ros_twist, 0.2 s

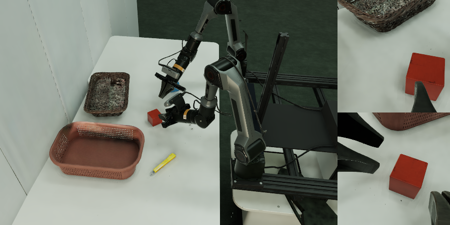R 337 -62 100, 47 66 -59, 85 -53 8, 4. L 313 42 86, 73 -50 -46, -57 -82 -2, 39. Camera 215 966 968, 6 -73 -69, -100 -9 1

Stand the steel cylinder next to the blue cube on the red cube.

right_twist: {linear: {x: 0.015, y: 0.037, z: -0.009}, angular: {x: 0.27, y: -0.07, z: 0.21}}
right_gripper: {position: 0.001}
left_twist: {linear: {x: 0.002, y: 0.003, z: -0.002}, angular: {x: 0.00, y: 0.00, z: 0.00}}
left_gripper: {position: 0.038}
